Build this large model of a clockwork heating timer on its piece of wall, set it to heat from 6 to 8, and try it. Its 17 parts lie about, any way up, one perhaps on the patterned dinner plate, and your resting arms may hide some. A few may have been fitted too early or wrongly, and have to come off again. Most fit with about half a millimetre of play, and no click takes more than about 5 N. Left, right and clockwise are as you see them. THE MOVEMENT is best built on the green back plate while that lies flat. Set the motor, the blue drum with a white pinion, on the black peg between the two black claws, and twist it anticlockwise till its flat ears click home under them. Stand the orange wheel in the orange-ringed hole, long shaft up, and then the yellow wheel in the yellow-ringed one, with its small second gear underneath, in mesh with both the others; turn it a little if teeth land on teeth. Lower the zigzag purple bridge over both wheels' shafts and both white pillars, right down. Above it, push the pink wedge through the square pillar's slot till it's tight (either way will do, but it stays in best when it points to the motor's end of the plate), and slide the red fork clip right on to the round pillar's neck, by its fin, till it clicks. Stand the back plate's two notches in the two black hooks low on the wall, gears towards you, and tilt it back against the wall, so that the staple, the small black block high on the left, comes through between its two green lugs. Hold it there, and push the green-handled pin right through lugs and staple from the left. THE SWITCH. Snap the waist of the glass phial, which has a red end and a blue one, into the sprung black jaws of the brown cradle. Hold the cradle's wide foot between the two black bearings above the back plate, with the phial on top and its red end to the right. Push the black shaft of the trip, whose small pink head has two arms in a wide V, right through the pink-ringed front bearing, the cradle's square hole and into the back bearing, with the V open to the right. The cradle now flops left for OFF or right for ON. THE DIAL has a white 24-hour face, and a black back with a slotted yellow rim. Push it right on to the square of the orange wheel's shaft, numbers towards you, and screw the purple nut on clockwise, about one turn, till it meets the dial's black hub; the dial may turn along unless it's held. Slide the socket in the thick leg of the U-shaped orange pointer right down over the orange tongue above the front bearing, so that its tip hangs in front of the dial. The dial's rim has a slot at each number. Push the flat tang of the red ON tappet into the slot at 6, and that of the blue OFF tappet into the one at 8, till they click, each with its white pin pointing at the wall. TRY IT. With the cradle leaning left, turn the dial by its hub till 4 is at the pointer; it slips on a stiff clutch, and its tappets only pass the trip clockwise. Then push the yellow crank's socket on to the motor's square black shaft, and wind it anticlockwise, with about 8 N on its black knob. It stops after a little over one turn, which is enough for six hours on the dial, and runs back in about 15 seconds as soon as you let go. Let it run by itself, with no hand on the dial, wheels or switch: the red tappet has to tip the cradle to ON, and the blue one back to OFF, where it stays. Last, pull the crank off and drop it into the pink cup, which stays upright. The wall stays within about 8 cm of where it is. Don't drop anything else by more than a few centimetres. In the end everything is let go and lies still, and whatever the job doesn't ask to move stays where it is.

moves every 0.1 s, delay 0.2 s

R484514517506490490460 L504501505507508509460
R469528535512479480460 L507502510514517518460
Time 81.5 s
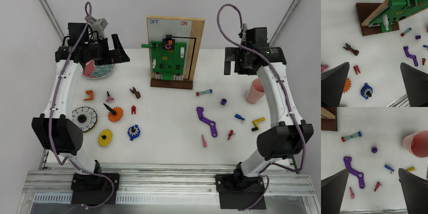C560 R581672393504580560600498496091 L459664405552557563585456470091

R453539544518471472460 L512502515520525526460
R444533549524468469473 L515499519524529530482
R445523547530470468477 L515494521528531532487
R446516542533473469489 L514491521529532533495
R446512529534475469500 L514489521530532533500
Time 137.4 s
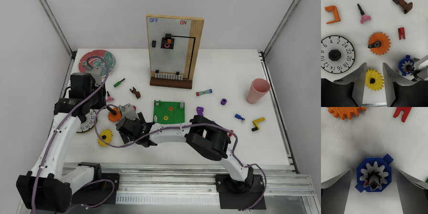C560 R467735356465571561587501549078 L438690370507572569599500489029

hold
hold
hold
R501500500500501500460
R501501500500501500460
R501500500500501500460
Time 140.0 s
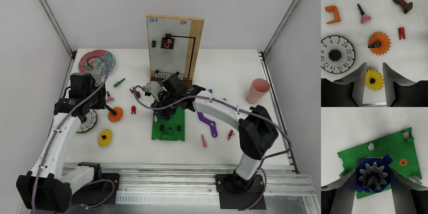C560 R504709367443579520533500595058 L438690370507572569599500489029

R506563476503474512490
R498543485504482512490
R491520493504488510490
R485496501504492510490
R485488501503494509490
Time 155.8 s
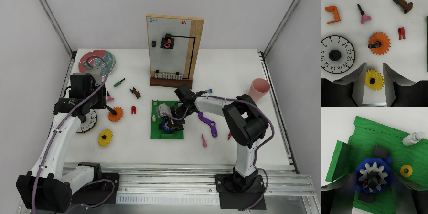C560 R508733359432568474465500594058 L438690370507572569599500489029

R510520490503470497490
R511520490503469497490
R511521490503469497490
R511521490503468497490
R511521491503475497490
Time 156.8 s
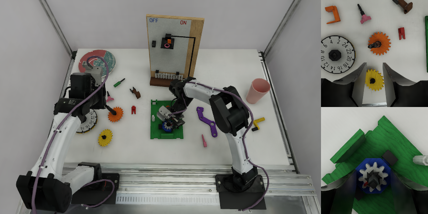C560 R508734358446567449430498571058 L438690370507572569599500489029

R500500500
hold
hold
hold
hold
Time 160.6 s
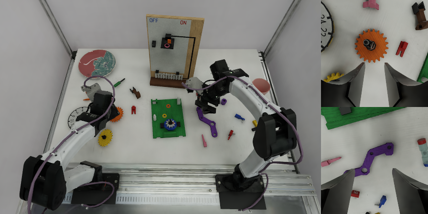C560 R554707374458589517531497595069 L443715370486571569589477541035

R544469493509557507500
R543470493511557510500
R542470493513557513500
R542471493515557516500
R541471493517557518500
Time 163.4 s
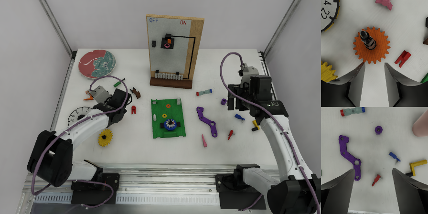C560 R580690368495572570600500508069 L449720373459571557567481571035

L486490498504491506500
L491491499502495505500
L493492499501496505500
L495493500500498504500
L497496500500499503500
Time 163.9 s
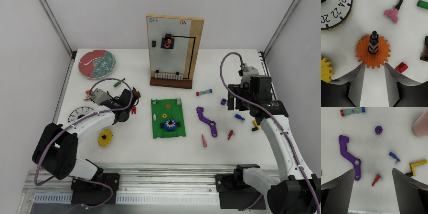C560 R580690368495572570600500508069 L445718372450566555558479578035

hold
L499502499
L501502499
L502502500
L502502500
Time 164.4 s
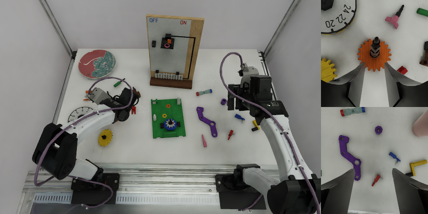C560 R580690368495572570600500508069 L444716372446564555557480580035

L502501500
hold
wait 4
L498505506
L494509510499501499500
L492512513
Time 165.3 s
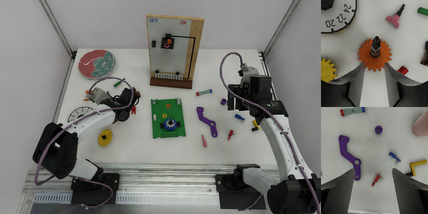C560 R580691368495572570600500508069 L444717372446564555557480580035

L491513512
L494513508499502498500
L495514505498502497500
L495515503498502498500
L494515503498501498500
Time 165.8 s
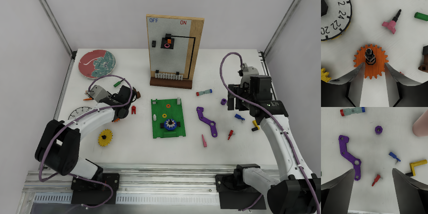C560 R580691368495572570600500508069 L442718377446563556559480579035

L494516503498501498500
L494516503498501498500
L495514502498501497500
L497512500498501497500
L498510498498501497500
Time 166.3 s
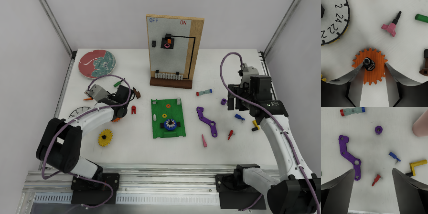C560 R580691368495572570600500508069 L440720379447563556559480578035

L498510497498501498500
L498510496
L498510496
L498508496
L499505499
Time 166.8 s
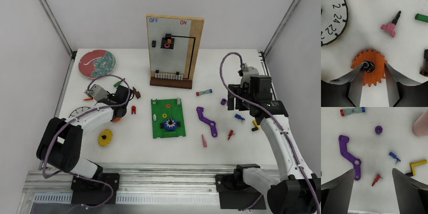C560 R580691368495572570600500508069 L440722379448564556559480578035

hold
hold
hold
hold
hold
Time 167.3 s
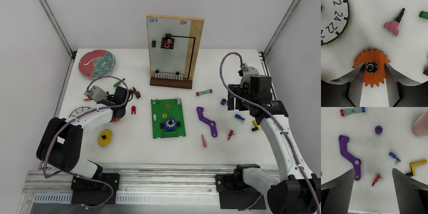C560 R580691368495572570600500508069 L440723379449565556559480578035

L500500499500499500465
L500500499500499500465
L500500499500499500477
L500500499499500500485
L500500499499500500484
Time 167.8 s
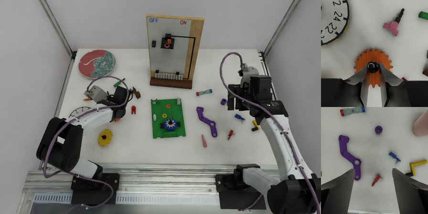C560 R580691368495572570600500508069 L440723379449565556559480578016

L500500499499500500484
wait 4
L501487499
L502475500499501500490
L520470510500511502490
L540467523503521502490
L562469532504532504490
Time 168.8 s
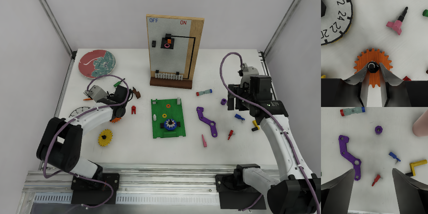C560 R580691368495572570600500508069 L440722378448567553560484579016

L578473536504540505490
L588476537506544507490
L591476535508545508490
L595471531512546508490
L598466529515546508490
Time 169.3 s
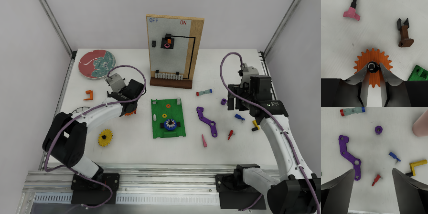C560 R580691368495572570600500508069 L464716386471566569589491546016

L598470523516542507490
L597475519517537505490
L591496511515526502490
L584513505512517499490
L559508506510509496490
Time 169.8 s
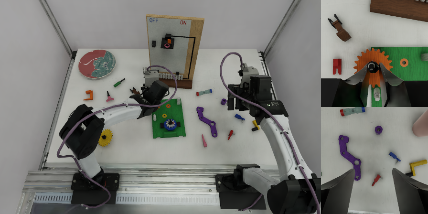C560 R580691368495572570600500508069 L497715390501559581600502497016

L536496508509503494490
L519491507506502493490
L516488507505501492490
L515488507505501492490
L515488507505501493490
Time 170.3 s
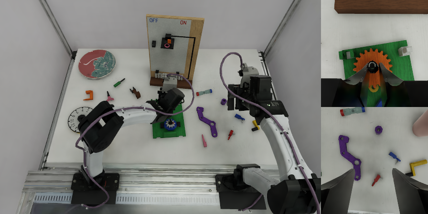C560 R580691368495572570600500508069 L508721389505555583599506490017

L514488507505501493490
L511489505504501494490
L509489504504501495490
L506491503503500497490
L503494501
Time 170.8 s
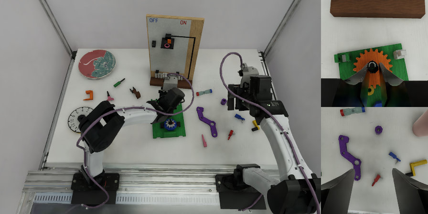C560 R580691368495572570600500508069 L510720391508553584599501490017

L501496500
L500497499
L499498500
L498498500
L498498500
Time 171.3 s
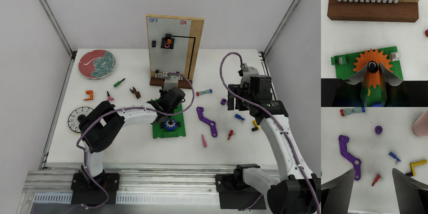C560 R580691368495572570600500508069 L512718391510551585599499489017

L498499500
L498499500
L498499500
L497499500
L497499500
L498499499
L498500499
L498500499
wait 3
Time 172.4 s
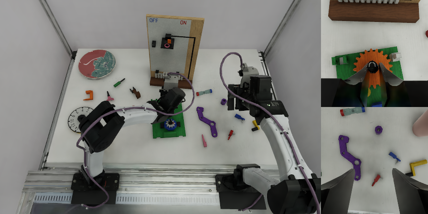C560 R580691368495572570600500508069 L511718391509551585599500490017

L500501500500505499490
L500503501501509499490
L500503501501509499490
L500503501501508498490
L501501502500506498490
L500500502500504498490
L498500502500503498490
L498500502500503498490
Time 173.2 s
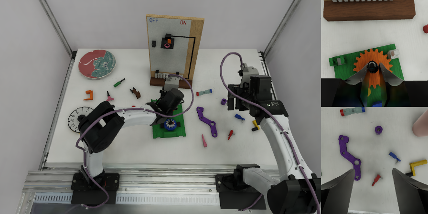C560 R580691368495572570600500508069 L512719390514551585599500484017

L498500502
hold
hold
hold
hold
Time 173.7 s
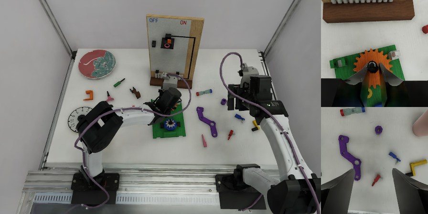C560 R580691368495572570600500508069 L512719391517550585598498481017

hold
L500503499
L500506499
L500509500
L500511500
L500512500
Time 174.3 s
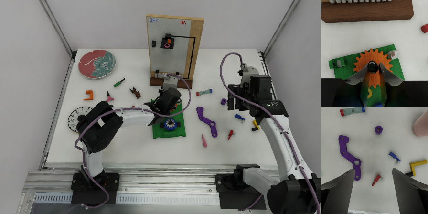C560 R580691368495572570600500508069 L512719391518550585598498481017

L500515500
L500515500
L500514500
L500513500
L500513500
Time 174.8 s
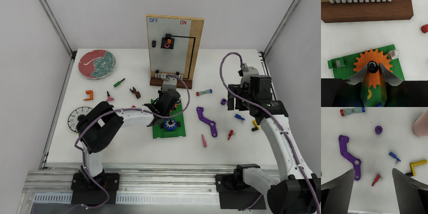C560 R580691368495572570600500508069 L512720391519549585598497480016

L500513500
L500513500
L500512500
L500510499
L499510498
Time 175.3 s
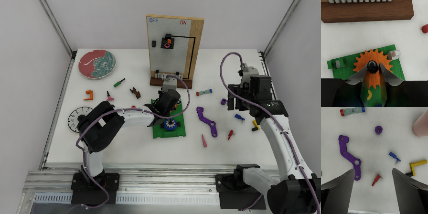C560 R580691368495572570600500508069 L512720391518549585598497481017

L499510498498500502490
L499510497498500502490
L499509497498500502490
L499510497497500502490
L498510497497500502490
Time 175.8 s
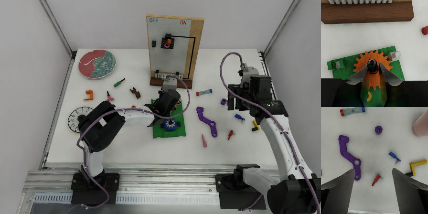C560 R580691368495572570600500508069 L512720392518548586598497481017

L498505497497500502490
L499501496497500502490
L499501496497500502490
L499501496497500503490
L498501497497500502490
L498501497497500502490
L498501497497500502490
L499501497497500502490
L499501497497500502490
L498501497498500502490
L498501498
L498501498
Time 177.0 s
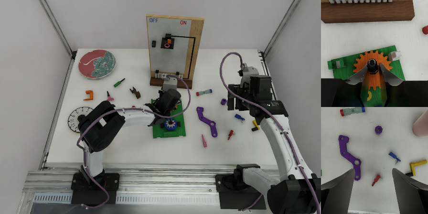C560 R580691368495572570600500508069 L512720392517549585598497482017

L498501499
L498501499
L498501498
L499501498
L499501498
L498501499
L498501499
L498501499
L499501499
L498501499
L498501499
L498501499
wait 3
L499498500503500500490
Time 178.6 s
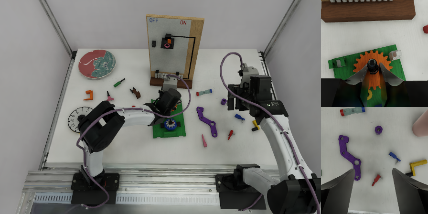C560 R580691368495572570600500508069 L512720391517550585598498482016

L498496501506499501490
L498496501506499501490
L498496502505499501490
L498496502505498501490
L498496502504498501490
L498496502504498501490
L498496502504498501490
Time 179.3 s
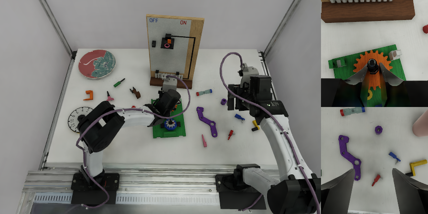C560 R580691368495572570600500508069 L512720391518549585598498481016

L498496502504499501490
L499496503503499500490
L499496503
L499496503
L500496503
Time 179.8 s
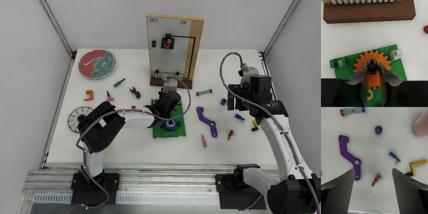C560 R580691368495572570600500508069 L511720391516547587598500482016

L501496503
L502496502
L502497502
L503497501
L503496502
L503497501
L503497501
L504497501
L504497501
L503497501
L503497501
L503497501
L503497501
L503497501
L503498501
L502498501
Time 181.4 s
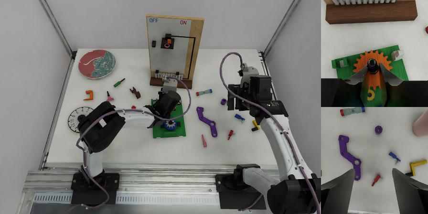C560 R580691368495572570600500508069 L511720391516547587598501482016

L502498501
L502499500
L503501500
L502504500
L502507501
L501507501
L500511500
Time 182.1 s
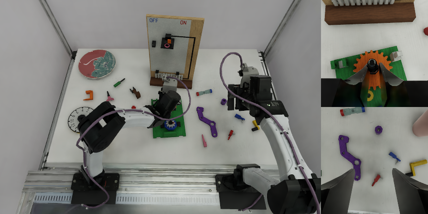C560 R580691368495572570600500508069 L511720392516546587598499482016

L499516499
L499517499
L498518498498500503490
L497518498498500503490
L497518498498500503490
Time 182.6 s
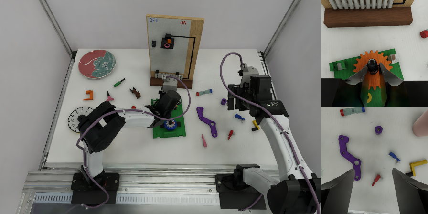C560 R580691368495572570600500508069 L512719392517544588598497482016

L497517498498500503490
L497517498498500503490
L496516498498500503490
L496511498498500503490
L496511497498500503490
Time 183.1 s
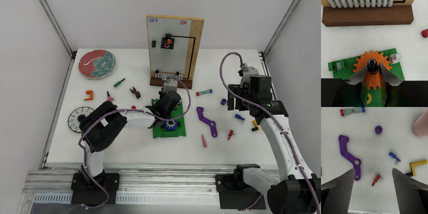C560 R580691368495572570600500508069 L512720393517544588598497482016

L497510497498500503490
L497510497498500503490
L500500500500500500490
hold
hold
